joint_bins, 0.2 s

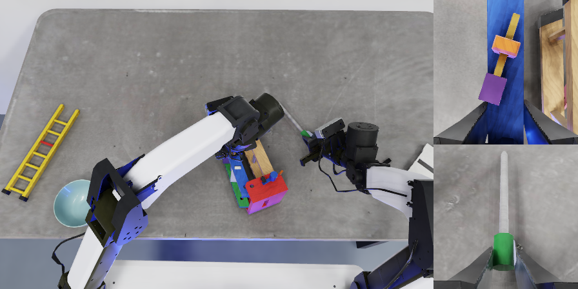R joints 1 100 39 20 -25 -19, 403 -224 35, 65 43 -63, 53 -84 -3, 16. L joints -49 126 116 -72 -17 -67, 340 -10 109, 27 9 -96, 33 -94 0, 26. Camera 13 15 839, 41 1 -91, 2 -100 0

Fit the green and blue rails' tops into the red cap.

128 129 128 127 128 128 0 128 127 127 128 128 128 1
